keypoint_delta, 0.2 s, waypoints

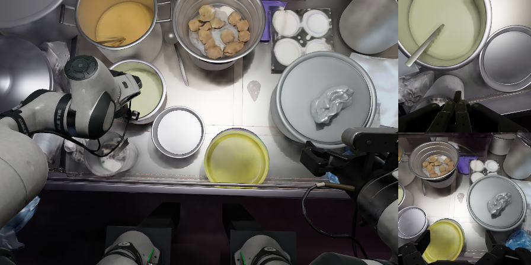R 264 516 40, 1 87 49, 100 0 -3, 89. L -265 833 156, -3 99 -13, 96 0 -26, 0. Camera 1113, -1 99 13, 100 1 0

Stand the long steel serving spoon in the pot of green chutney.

L497532514497500496497499496
